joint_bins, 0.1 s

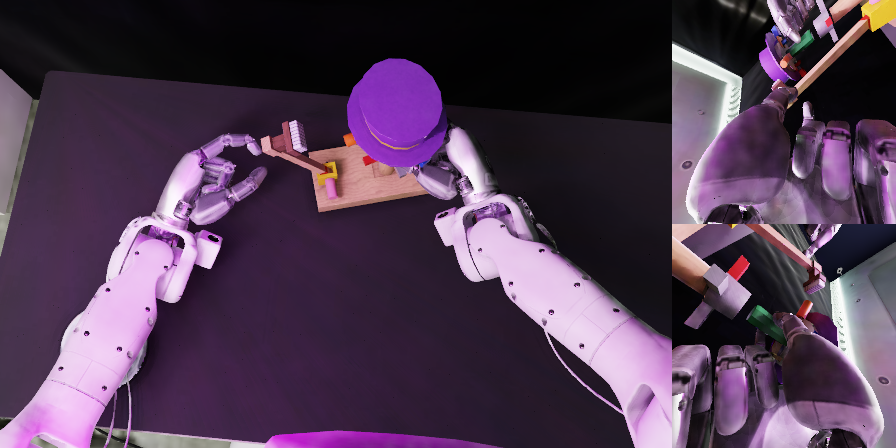R joints 69 -28 -5 66 -37 -33 21, 588 2 168, 29 94 -21, -96 29 0, 23, tips -46 -79 198, -43 -113 198, -24 -78 97, -4 -79 90, 16 -86 80. L joints 23 -40 58 76 -63 -6 26, 527 194 168, 36 -93 0, 93 36 -7, 21, tips -42 85 193, -41 113 193, -24 82 99, -5 83 92, 16 87 82. Camera 238 50 953, 26 3 -97, 11 -99 0

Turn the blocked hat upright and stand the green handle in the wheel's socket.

127 128 128 127 128 128 129 0 128 128 128 128 128 128 128 128 128 128 128 128 128 128 128 128 128 128 128 128 128 128 60 128 128 128 128 128 128 128 128 128 128 128 128 128 128 128
